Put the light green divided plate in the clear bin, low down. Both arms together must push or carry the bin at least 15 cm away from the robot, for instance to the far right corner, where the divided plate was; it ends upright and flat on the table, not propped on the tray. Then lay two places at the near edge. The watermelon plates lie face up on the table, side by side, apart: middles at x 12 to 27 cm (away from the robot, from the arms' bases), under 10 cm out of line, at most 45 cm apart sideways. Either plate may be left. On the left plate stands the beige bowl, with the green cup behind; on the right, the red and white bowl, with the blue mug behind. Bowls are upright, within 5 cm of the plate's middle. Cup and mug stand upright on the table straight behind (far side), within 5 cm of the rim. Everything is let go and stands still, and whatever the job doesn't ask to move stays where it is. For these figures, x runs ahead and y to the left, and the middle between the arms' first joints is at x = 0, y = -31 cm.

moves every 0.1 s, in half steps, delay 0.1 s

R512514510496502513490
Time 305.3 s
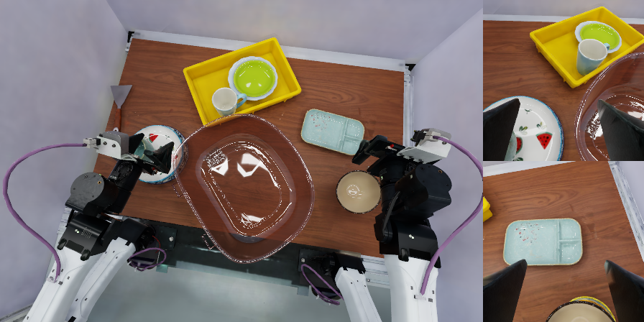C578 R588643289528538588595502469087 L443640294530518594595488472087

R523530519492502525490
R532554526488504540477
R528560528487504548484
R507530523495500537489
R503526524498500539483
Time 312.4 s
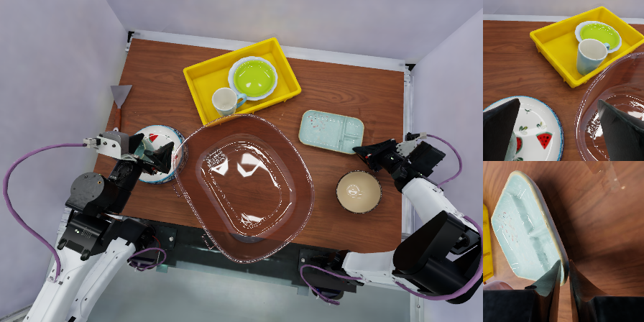C578 R598692300482567572553568450007 L443640294530518594595488472087

R499356522536492511494
R495362519534492513494
R492382517530492512494
R493400519525492508494
R493414519523492507494
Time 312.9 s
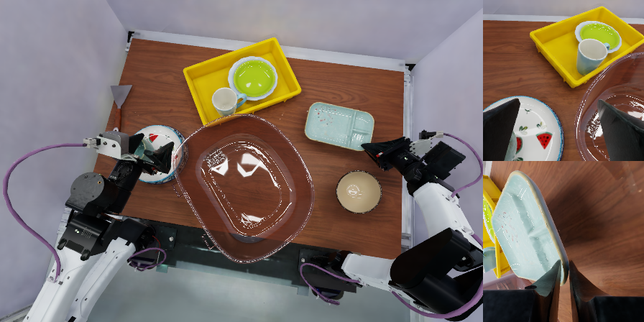C578 R599681300480561576551573455007 L443640294530518594595488472087

R495420519523492505494
R497420521523494505494
R499420522525494502494
R499420522525494502494
R499420522525494502494
R499420522525494502494
R499420522525494502494
R499420522525494502494
R499420522525494502494
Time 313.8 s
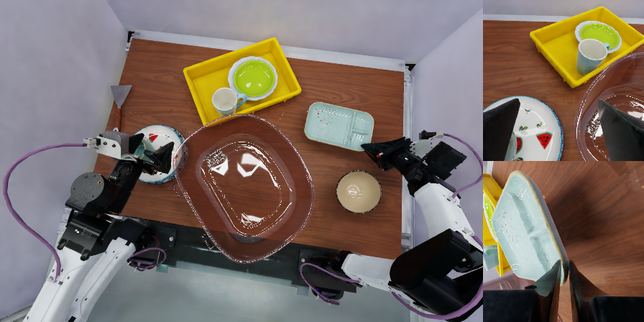C578 R598681300479561576550574454007 L443640294530518594595488472087

R499424520523494503494
R496442515518494501494
R495470507510494503494
R494494503505496503494
hold
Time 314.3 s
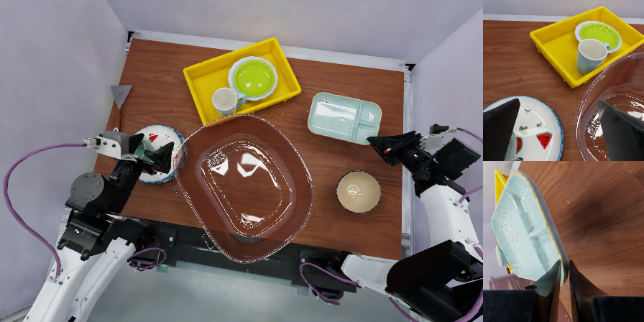C578 R598671302477554581551578463007 L443640294530518594595488472087

hold
hold
hold
hold
hold
R500504502
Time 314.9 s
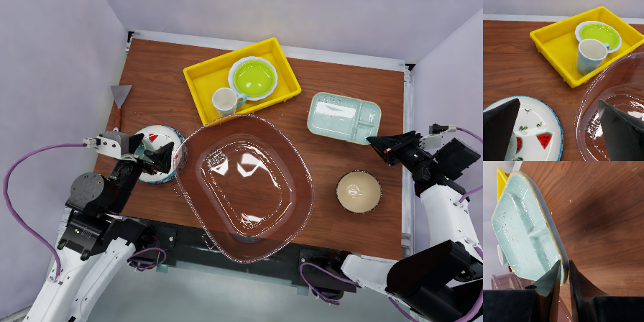C578 R598671302476553581550578464007 L443640294530518594595488472087

R502506502
R502506500
R502508500
R502508500
R482492488492506499494
R462476477488514498494
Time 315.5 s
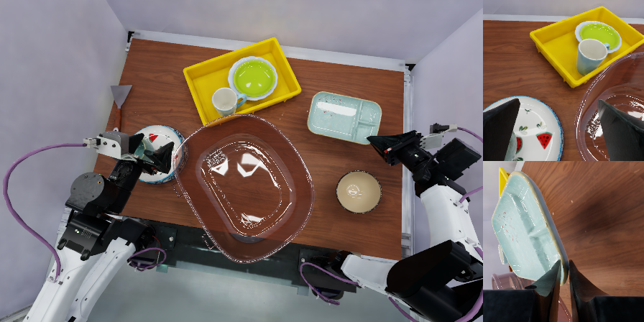C578 R598670303476552582550579465007 L443640294530518594595488472087

R438452461485528494494
R415434446483538492494
R404428437482544490494
R412436436481548493494
R424450434476546491494
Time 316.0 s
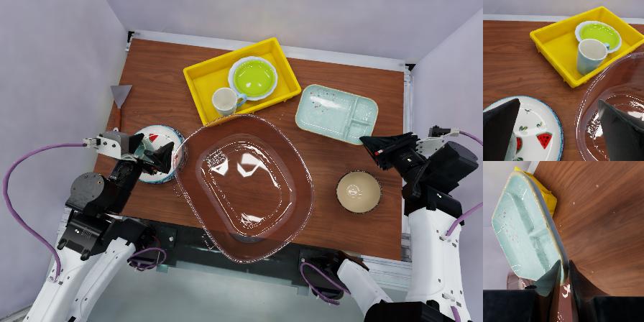C578 R580650296487552585550577461007 L443640294530518594595488472087

R434462433473544492494
R448480435470534488494
R463478443476526485494
R472478447481520483494
R493488465486518484494
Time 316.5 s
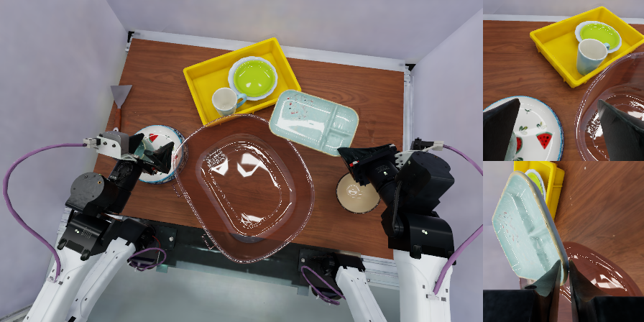C578 R561643284493562578548571448007 L443640294530518594595488472087

R485490466487512482494
R479492465489508481494
R462488459489502479494
R475486469495504482494
R476494475495508480494
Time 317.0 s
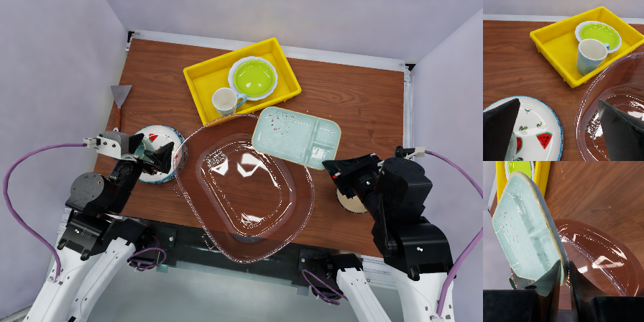C578 R549642275488570571554564446007 L443640294530518594595488472087

R475506479497510480494
R460512477495510479494
R478508487497510480494
R483518496499518480494
R484528504501524478494
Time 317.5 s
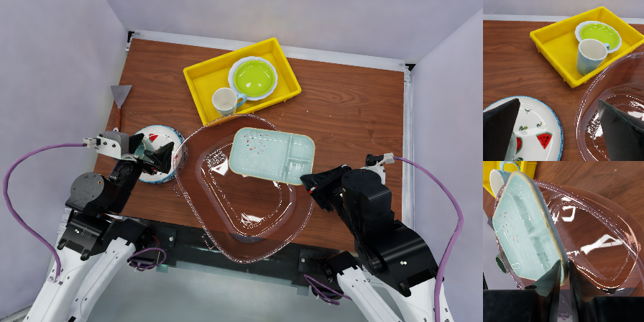C578 R537644267485575565559559445007 L443640294530518594595488472087

R470540500500522474494
R480536505501520478494
R489544508503524477494
R492548513507530477494
R477558509508528475494
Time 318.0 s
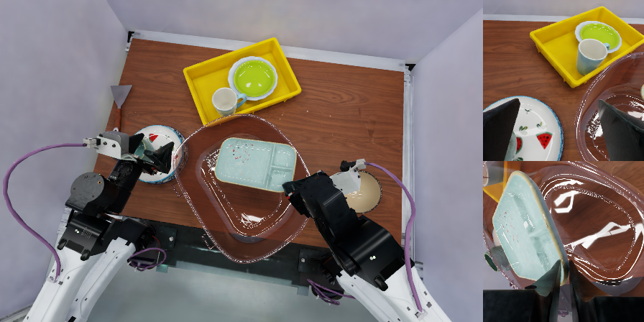C578 R526649263488579561560554441007 L443640294530518594595488472087

R490554512508524475494
R488556518513526476494
R485550524519528477494
R473550526523528478494
R467562525523526478494
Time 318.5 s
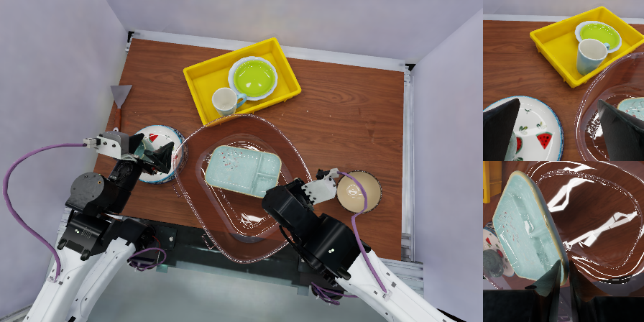C578 R514660259494583556560548436007 L443640294530518594595488472087

R475570526523526478494
R490560530525526480494
R500564530527522480494
R505568532527520480494
R513552532529516480494
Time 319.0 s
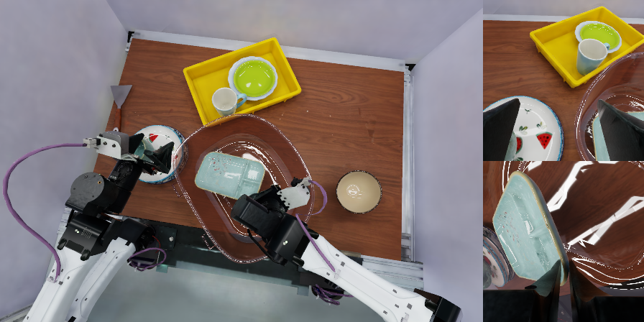C578 R505673257498584554555546430007 L443640294530518594595488472087

R523558531527514478494
R528562526527508478494
R541574516522504472494
R553584506517502467494
R555568506515500465494
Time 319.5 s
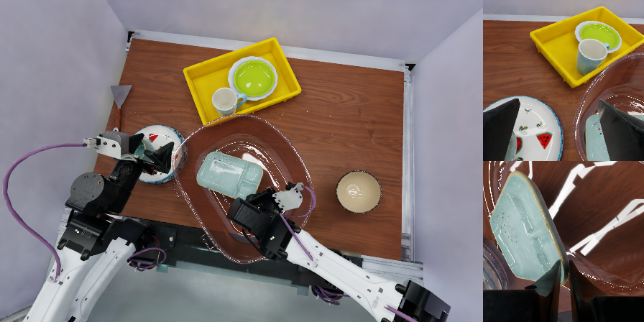C578 R504684258500583555551548429007 L443640294530518594595488472087

R563574501515498461494
R568582496512498460494
R572592494512498458494
R575596491510498456494
R575582489507496454493
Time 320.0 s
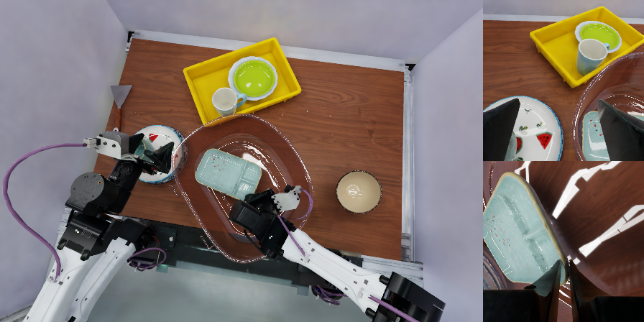C578 R503692258498581558548552429008 L443640294530518594595488472087

R577570489507494452493
R583562484503494449493
R588562479500492447493
R588558477500492445519
R590556477500492445519
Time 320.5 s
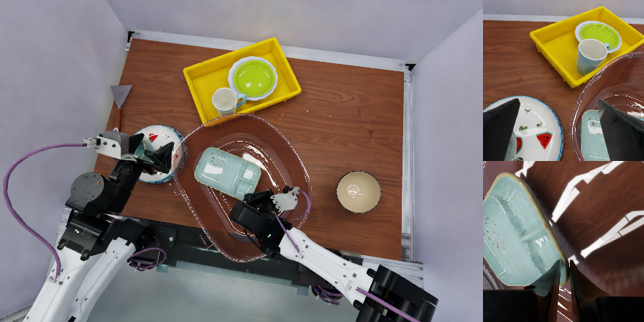C578 R503695259497581559547553430009 L443640294530518594595488472087

R590554477500492445517
R584546480501494449500
R586546479501494449500
R586546479501494449500
R586546479501494449500
R586510477503494453500
R585476473506494455500
R583434474505490453500
R576400479507486452500
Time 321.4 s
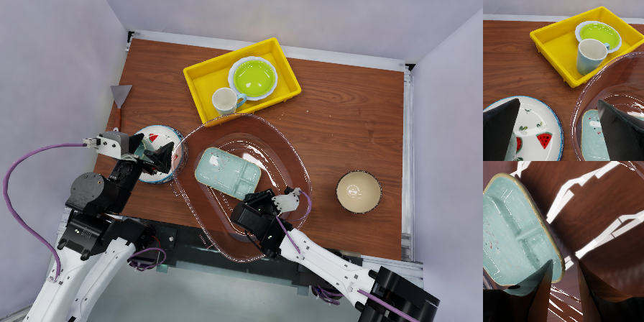C578 R505692256498582558550551430026 L443640294530518594595488472087

R555390488503490467500
R548404483496492474500
R558458479493494469500
R566502482494496460500
R575536489497498454500
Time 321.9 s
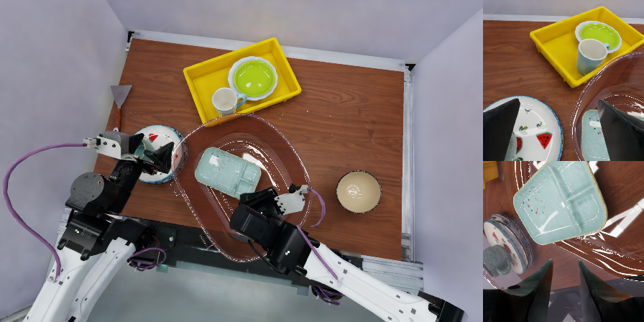C578 R501668255487581557547556432026 L443640294530518594595488472087

R574542495501500453500
R569536500504500457500
R567536502506500459500
R567534502506500459500
R567534504506500459500
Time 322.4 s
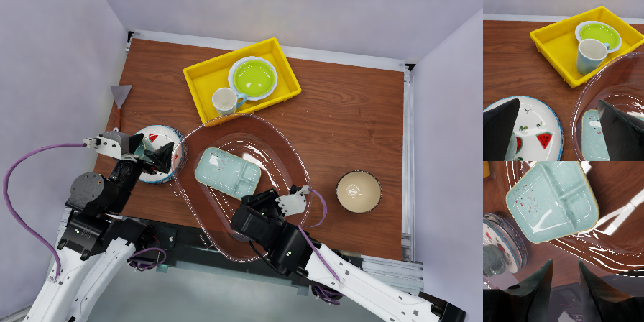C578 R501669254488583555548553430026 L443640294530518594595488472087

R565534505506500459500
R567534504506500459500
R565534503506500459500
R565534503506500459500
R565534505506500459500
R567534504506500459500
R567534504506500459500
R565534505506500459500
R565534505506500459500
R565534505506500459500
R565534503506500459500
R565534503508500458500
R563532505508500460500
R562530509509502462500
R562530509509502462500
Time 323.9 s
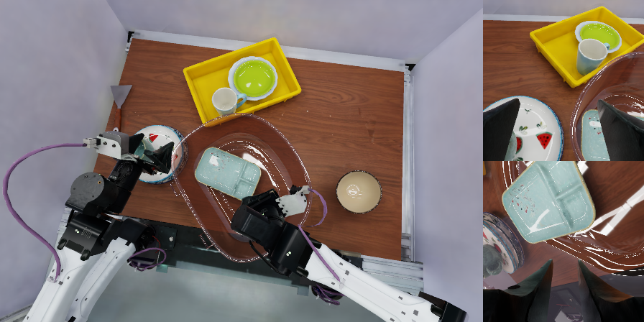C578 R502670253489583554550552431026 L443640294530518594595488472087

R562530509509502462500
R560530507509502462500
R562500509509502462500 L507500505493508505500
R562468509507504463500 L513498508487514510500
R560464511509504464500 L513498508487516510500
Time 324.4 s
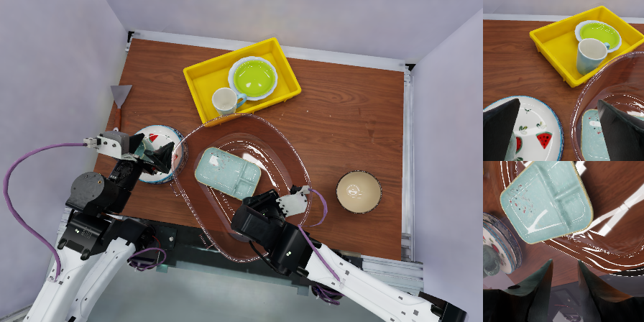C578 R503668253490584554551550430026 L443641295531521593595488471087

R579460503505496463500 L520492509486522514489
R610478490500490458500 L525494504484526516489
R619480485498488456500 L525490504484526516491
R622474476496480458512 L525498504482528517489
R621478468496474456512 L522504499480528517489
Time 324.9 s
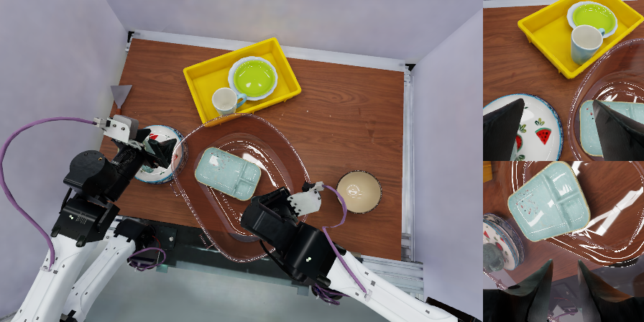C578 R511657253491585553555548432030 L447642298538534586592491462074

R622492464493472454508 L520504497482528517492
R623488460493474454506 L522500497482530517486
R621480458492474457506 L520500495483530519487
R617476459492476457500 L518502495483528519490
R620484452492476461500 L520504495479530519492
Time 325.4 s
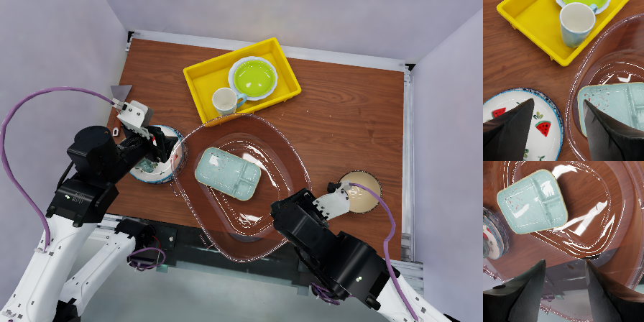C578 R525650247490587549567543439044 L450644299545550574587493451054

R623494446493476463500 L520504495477532520493
R612506449491480465500 L518500495480530517495
R583534460493484469500 L521498495478532517500
R555564472494486473500 L525498494477536520500
R540568482494490473500 L530494498473540522500
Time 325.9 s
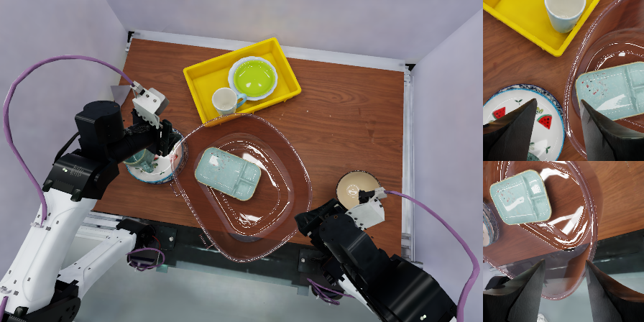C578 R537646240486586548572542445044 L453644301549564560580494440048

R535556493494494473500 L530498498471544522500
R531530506499498476500 L529512492469544523500
R531526508500500476500 L528520486469544523500
R533528505500500474500 L521520479476536516500
R533528505500500474500 L514522474481526511500
